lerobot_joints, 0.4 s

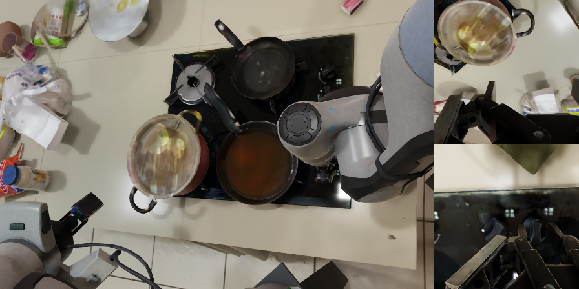R joints 39 -7 22 -165 4 158 13, 178 -33 70, 0 -2 -100, -69 73 -2, 32. L joints 5 -63 6 -160 2 125 7, 346 389 402, 48 0 -88, -2 100 -1, 88. Camera -5 -6 963, 42 16 -90, -59 -70 -40
{"right_j1.pos": 38.6, "right_j2.pos": -7.2, "right_j3.pos": 22.2, "right_j4.pos": -164.9, "right_j5.pos": 4.5, "right_j6.pos": 157.6, "right_j7.pos": 13.1, "right_grip.pos": 36, "left_j1.pos": 4.7, "left_j2.pos": -63.3, "left_j3.pos": 6.4, "left_j4.pos": -159.5, "left_j5.pos": 1.7, "left_j6.pos": 125.4, "left_j7.pos": 7.3, "left_grip.pos": 100}

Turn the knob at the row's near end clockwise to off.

{"right_j1.pos": 36.9, "right_j2.pos": -0.4, "right_j3.pos": 22.0, "right_j4.pos": -162.6, "right_j5.pos": -0.1, "right_j6.pos": 162.7, "right_j7.pos": 15.6, "right_grip.pos": 37, "left_j1.pos": 4.7, "left_j2.pos": -63.3, "left_j3.pos": 6.4, "left_j4.pos": -159.5, "left_j5.pos": 1.7, "left_j6.pos": 125.4, "left_j7.pos": 7.3, "left_grip.pos": 100}
